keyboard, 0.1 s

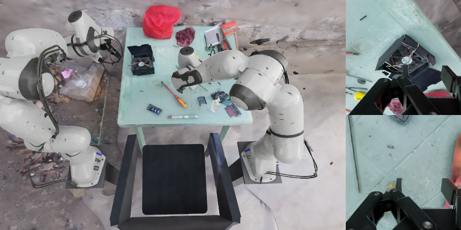R 73 1084 713, 2 100 2, -69 3 -73, 64. L -332 903 831, 24 94 25, -73 1 68, 55. Camera 1135, 0 90 44, 100 0 0

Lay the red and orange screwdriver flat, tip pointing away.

R> a3 r1 s13 e1 x1 L> x1
